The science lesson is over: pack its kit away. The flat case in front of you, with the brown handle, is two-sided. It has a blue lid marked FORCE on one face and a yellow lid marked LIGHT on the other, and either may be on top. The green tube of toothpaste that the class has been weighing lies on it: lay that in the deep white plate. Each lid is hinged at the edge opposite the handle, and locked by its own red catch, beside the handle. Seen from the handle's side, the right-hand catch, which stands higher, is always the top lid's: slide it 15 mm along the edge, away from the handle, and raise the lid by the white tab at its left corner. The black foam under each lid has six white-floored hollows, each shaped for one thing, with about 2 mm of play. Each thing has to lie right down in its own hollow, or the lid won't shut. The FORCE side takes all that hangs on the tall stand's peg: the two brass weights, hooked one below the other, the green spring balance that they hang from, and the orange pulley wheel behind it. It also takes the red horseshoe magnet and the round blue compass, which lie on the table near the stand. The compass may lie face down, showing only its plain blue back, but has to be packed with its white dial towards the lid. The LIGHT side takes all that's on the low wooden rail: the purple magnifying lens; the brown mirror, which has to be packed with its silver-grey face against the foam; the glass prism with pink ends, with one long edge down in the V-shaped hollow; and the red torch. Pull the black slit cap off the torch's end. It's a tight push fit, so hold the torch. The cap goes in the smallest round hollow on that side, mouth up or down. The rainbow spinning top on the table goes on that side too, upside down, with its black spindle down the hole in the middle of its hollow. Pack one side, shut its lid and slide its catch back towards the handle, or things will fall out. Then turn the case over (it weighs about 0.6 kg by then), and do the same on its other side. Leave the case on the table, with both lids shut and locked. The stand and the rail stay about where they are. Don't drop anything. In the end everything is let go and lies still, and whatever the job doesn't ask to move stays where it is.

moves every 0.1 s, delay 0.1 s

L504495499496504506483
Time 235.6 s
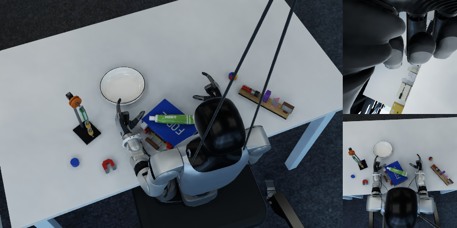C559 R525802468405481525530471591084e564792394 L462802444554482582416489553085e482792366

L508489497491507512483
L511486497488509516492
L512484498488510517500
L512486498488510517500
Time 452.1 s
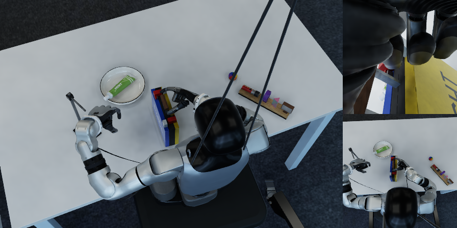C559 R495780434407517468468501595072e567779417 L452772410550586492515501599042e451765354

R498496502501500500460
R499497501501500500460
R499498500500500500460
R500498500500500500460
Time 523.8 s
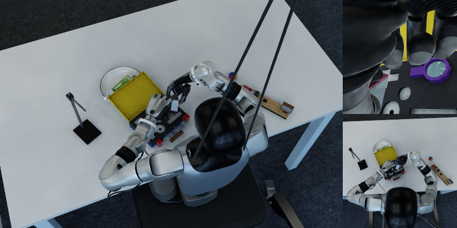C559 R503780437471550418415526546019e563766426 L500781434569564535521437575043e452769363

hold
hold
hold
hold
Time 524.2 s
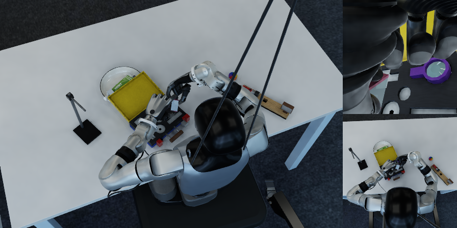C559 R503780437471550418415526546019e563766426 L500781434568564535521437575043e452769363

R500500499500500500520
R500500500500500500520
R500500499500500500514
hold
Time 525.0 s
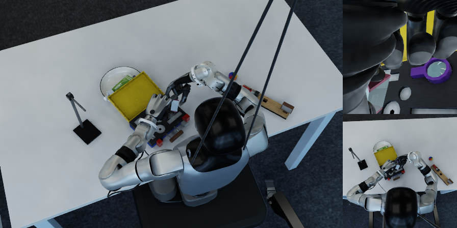C559 R503780436471550418415526546032e564766426 L500781434568565535522437575043e452769364

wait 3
R504501507
R508503515
R510503519499500501500
R510502517498500501500
R503499507495499503500 L499502485497497499490
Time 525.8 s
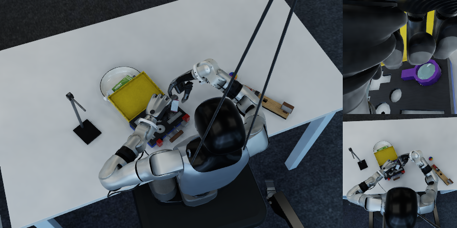C559 R505781441471549418415526546032e564766426 L500781434568565535522437575043e452769363

R497498499492499504500 L498505471494493498490
R493497493491498505500 L498504465494492498490
R488496487487498507500 L497501466493490497490
R484495481483498508500 L494502466491487496490
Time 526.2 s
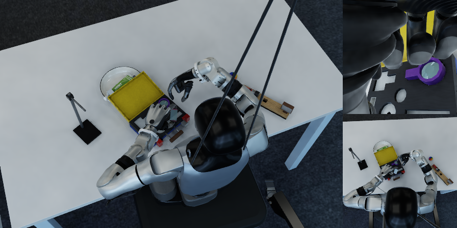C559 R504781440470540414413526542032e563766426 L499784424567566534514444581043e452766354

R481494477480498509500 L491504470490485495490
R481494477480498510500 L489504476490484494490e508490472
R481495478480498510500 L487505483489484493490e522510464
R480494478480498510500 L486505487489484493490
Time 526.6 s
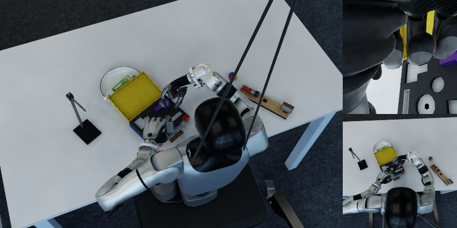C559 R498779432469517406409525534032e559770424 L496787413565567536495456590043e455762343

R480494477481497509500 L484503494491485495490
R481494477481497509500 L483503496490486497490
R488497485487498506500 L484506497488487496490e549532489
R495498493493499503500 L485509497487487494490
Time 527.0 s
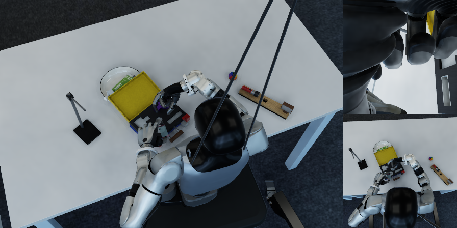C559 R491778425471493405406521527032e554774421 L490789411563565541472469591043e471774332

L486511498486488494490
L487511501487486492490
L488511505487485490490
L489513507486486490490
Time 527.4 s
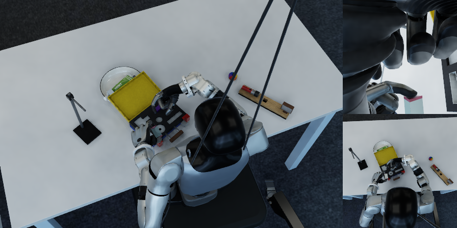C559 R490777424471489405406521526032e553775421 L484792412562566542455485588043e481783335

L491515511487486489490
L492518512487487491490
L496516508490491493490
L499517504493493498490
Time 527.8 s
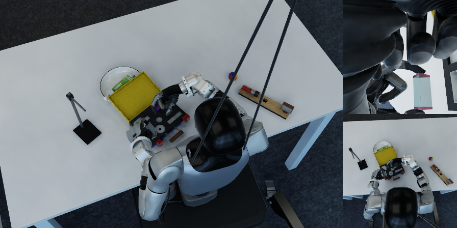C559 R490777424472488405406521526032e553775421 L479795417561566545441500581043e481789345

L501517502495495500490e513505505
L501515503496496502490e514505505
L502512503497497502490
L502511502497499502490
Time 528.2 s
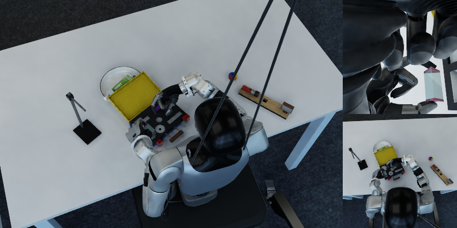C559 R490777424472488405406521526032e553775421 L478800419557568546435504575043e484790348

L505510501
L505510501499501501490
L506510500
L507509500499501499490
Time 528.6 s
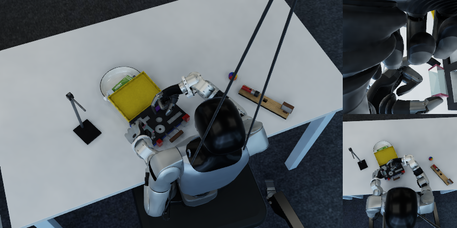C559 R490777424472488405406521526032e553775421 L477802420554570546433503574043e485791348

L507506499
L507503499
L507502499
L508502499
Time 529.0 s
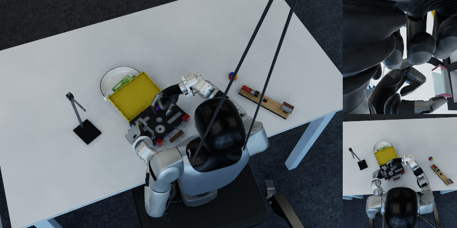C559 R490777424472488405406521526032e553775421 L477803420554570547432503573043e485791348

L507502499
L505502499
L503501499
hold
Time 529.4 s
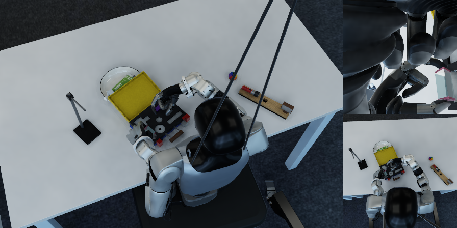C559 R490777424472488405406521526032e553775421 L478804419555570545433504574043e486791348

hold
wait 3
L500502500500501501490
L500503499500502502490
L501505499
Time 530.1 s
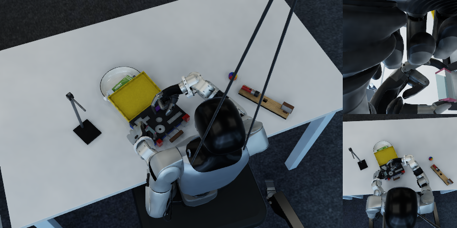C559 R490777424472488405406521526032e553775421 L479804419555570545434504575043e486791347

L501505499
L500505500
L500505500
L500505500
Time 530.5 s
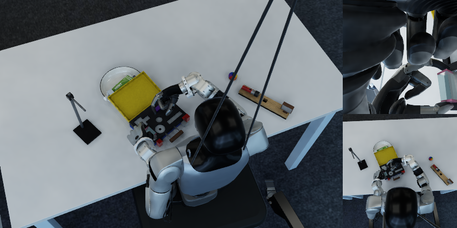C559 R490777424472488405406521526032e553775421 L479805419555571545435503576043e486790347

L500505500
L500505499
L500506499
L500506499
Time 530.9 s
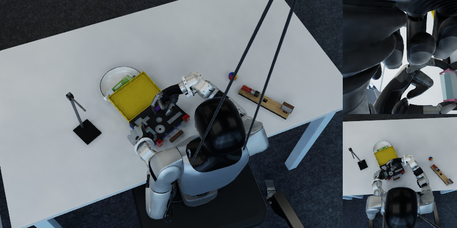C559 R490777424472488405406521526032e553775421 L479806419554571545435502576043e486790346

L500506499
L500505499
L500503499
L500503499
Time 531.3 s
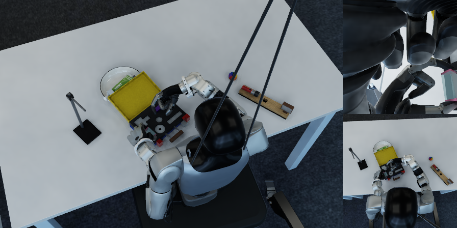C559 R490777424472488405406521526032e553775421 L478807419554571545434502575043e486790346

L501503499
L501503499
L501502499
L501502499
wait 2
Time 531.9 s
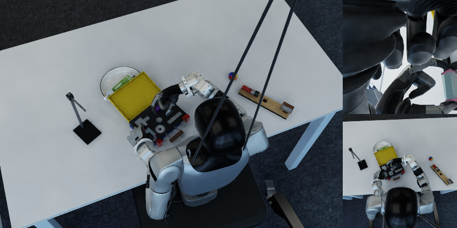C559 R490777424472488405406521526032e553775421 L478807419554571545434502575043e486790346

L501500500500501500519
L500498501500500500519
L500498501500500500516
L498497501
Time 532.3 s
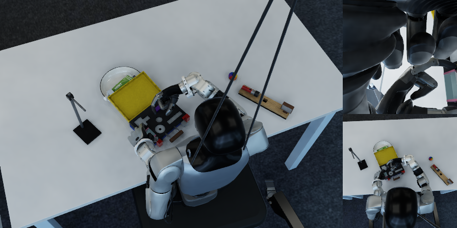C559 R490777424472488405406521526032e553775421 L479808419556571544435504576053e486790346

L497497501
L497497501
L497497501
L497497501
L498497501
